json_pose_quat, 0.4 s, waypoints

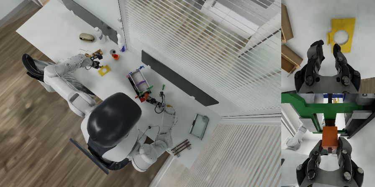R 365 -7 83, -10 99 -1, 0 -1 -100, 39. L 313 593 65, 36 -9 -93, -22 -97 0, 24. Camera 139 -96 1312, 17 13 -98, 63 -77 1
{"right": {"position": [0.365, -0.007, 0.083], "rotation": [0.704, -0.708, -0.036, 0.035], "gripper": 0.039}, "left": {"position": [0.313, 0.593, 0.065], "rotation": [0.022, 0.976, -0.110, 0.188], "gripper": 0.024}}

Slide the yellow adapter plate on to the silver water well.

{"right": {"position": [0.369, 0.004, 0.083], "rotation": [0.703, -0.709, -0.037, 0.036], "gripper": 0.000}, "left": {"rotation": [0.023, 0.976, -0.110, 0.188]}}
